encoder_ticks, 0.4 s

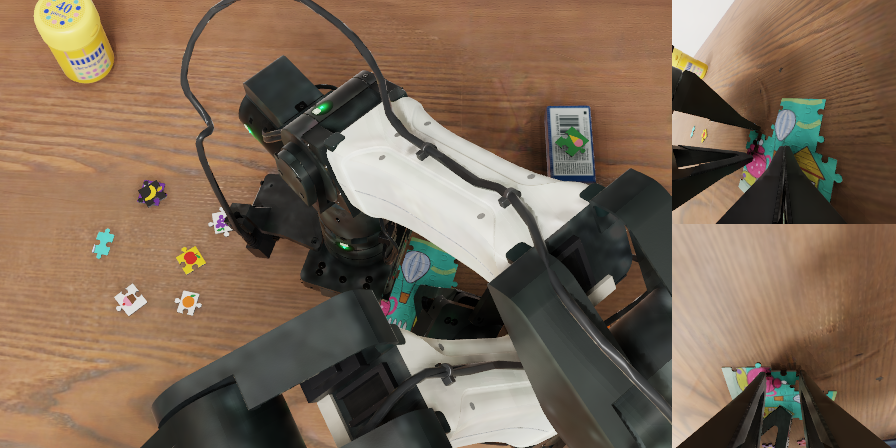R joints 42 131 98 -58 1 -31, 318 38 18, -1 -3 -100, 96 -28 0, 28. L joints -61 132 79 -44 -55 -51, 299 -15 15, 69 45 -57, 1 -80 -61, 0. Camera 5 1 850, 39 7 -92, 6 -100 -5
2529,3543,3167,1384,2058,1690,28,1349,3547,2951,1542,1425,1470,0

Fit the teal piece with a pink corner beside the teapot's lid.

2529,3543,3167,1384,2059,1690,40,1349,3562,2936,1552,1493,1470,0
